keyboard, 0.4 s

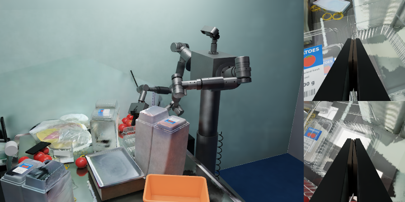R -133 839 1813, -29 72 -63, -72 27 64, 0. L -85 844 1705, -76 63 -14, -13 7 99, 0. Camera 969, 0 34 94, 100 0 0

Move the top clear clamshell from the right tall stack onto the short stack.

R> d1 f1 s1 L> f1 s1
